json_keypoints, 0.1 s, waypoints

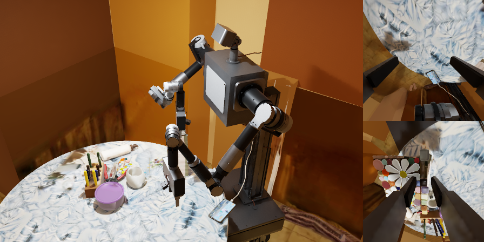R 283 0 275, 1 -1 -100, 28 96 0, 23. L 463 429 290, 0 2 -100, 0 -100 -2, 82. Camera 782 1414 1386, -28 -78 -56, -94 34 0
{"right": {"points": [281.9, 1.1, 395.4, 276.8, -20.1, 275.5, 288.8, 21.0, 275.3]}, "left": {"points": [463.1, 427.1, 409.7, 463.1, 378.5, 288.7, 463.5, 480.5, 290.8]}}

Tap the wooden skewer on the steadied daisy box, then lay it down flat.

{"right": {"points": [300.4, -15.6, 424.3, 295.2, -35.7, 304.3, 307.0, 4.0, 304.3]}, "left": {"points": [463.3, 427.1, 409.5, 463.2, 378.6, 288.5, 463.5, 480.6, 290.6]}}
